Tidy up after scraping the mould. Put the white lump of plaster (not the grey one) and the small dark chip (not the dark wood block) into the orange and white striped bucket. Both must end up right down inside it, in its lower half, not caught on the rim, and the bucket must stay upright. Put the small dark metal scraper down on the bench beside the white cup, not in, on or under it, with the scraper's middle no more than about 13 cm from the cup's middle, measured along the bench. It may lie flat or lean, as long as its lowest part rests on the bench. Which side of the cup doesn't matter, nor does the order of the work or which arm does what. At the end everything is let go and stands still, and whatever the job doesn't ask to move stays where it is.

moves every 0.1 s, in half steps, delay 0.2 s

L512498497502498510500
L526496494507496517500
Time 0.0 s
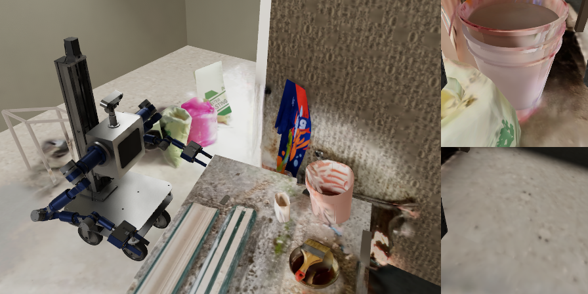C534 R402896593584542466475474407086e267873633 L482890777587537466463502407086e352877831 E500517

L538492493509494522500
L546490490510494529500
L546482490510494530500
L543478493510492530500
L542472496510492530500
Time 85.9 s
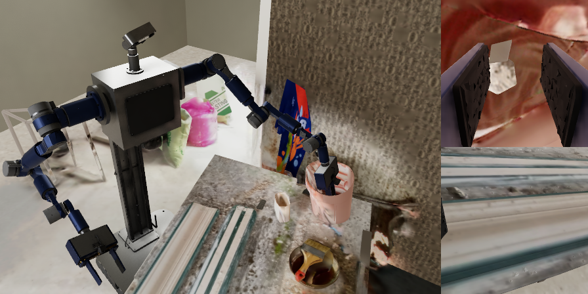C534 R408782463560542432436475428086e307739562 L629801588527595485444503417031e553719644 E525550

L473410518
L475408518
L474408516
L475416513
L480422509
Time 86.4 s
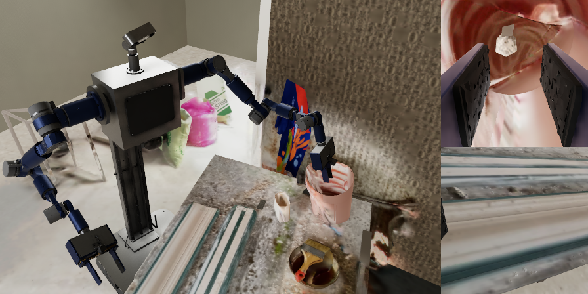C534 R408782463560542432436475428086e307739562 L622776593527595485444503417031e554720654 E525550

L484442509
L490456507
L495476504
L498494501
hold
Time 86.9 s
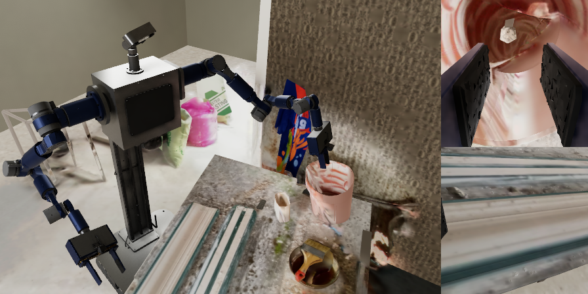C534 R408782463560542432436475428086e307739562 L618761595527595486444503417031e556717657 E525550

hold
hold
hold
hold
hold
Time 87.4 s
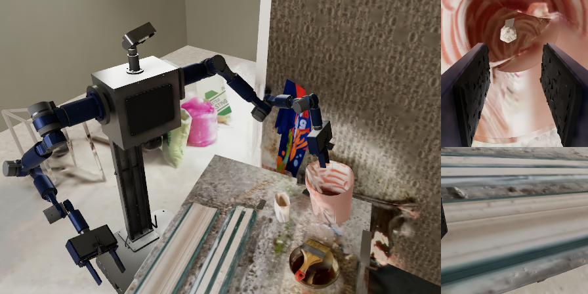C534 R408782463560542432436475428086e307739562 L617760595527595485444503417031e556717657 E525550

hold
hold
hold
hold
hold
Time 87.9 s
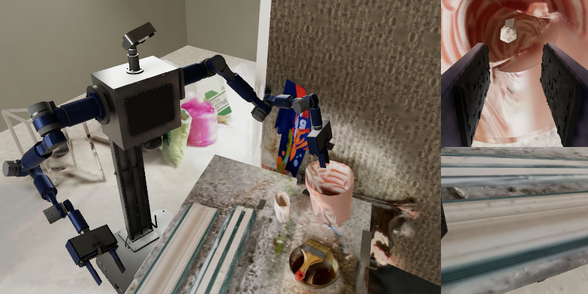C534 R408782463560542432436475428086e307739562 L617760595527595485444503417031e556717657 E525550

hold
hold
hold
hold
hold
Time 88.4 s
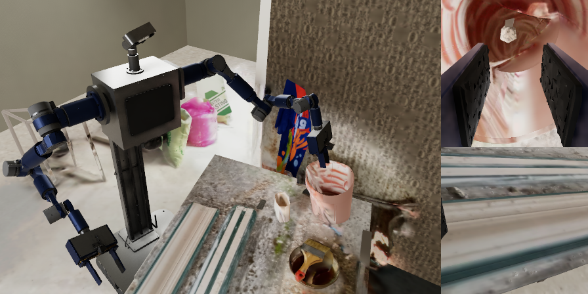C534 R408782463560542432436475428086e307739562 L617760595527595485444503417031e556717657 E525550

done
